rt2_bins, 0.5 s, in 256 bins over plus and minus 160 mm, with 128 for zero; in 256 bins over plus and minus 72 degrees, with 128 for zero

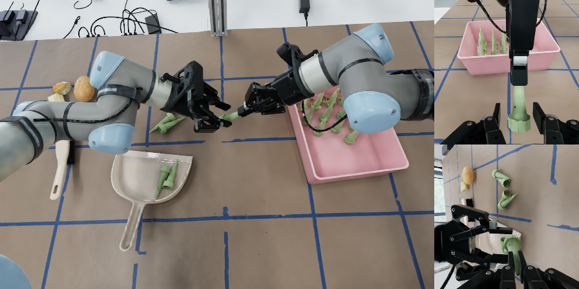R 540 -60 197, -1 75 -66, 0 -66 -75, 10. L 543 -17 174, 1 -77 -64, -100 -1 0, 48. Camera 177 -14 797, 42 3 -91, -2 -100 -5

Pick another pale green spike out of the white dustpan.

0 124 35 130 93 126 131 255 106 181 112 155 106 96 114
